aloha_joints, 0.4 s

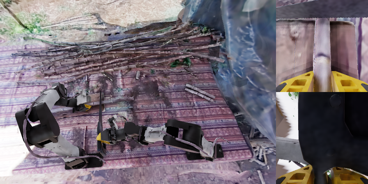R joints 73 127 61 62 -24 98, 98 223 112, -12 99 -5, -16 -7 -99, 19. L joints 17 109 65 -56 42 104, 312 316 34, 8 -66 -74, -99 -13 2, 18. Camera 4 36 872, 41 -3 -91, -7 -100 0
[0.302, 1.907, 1.143, -0.981, 0.724, 1.807, 0.20, 1.271, 2.209, 1.059, 1.089, -0.415, 1.706, 0.20]

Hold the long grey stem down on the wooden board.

[0.302, 1.907, 1.143, -0.981, 0.724, 1.807, 0.00, 1.143, 2.283, 1.158, 1.078, -0.573, 1.742, 0.00]
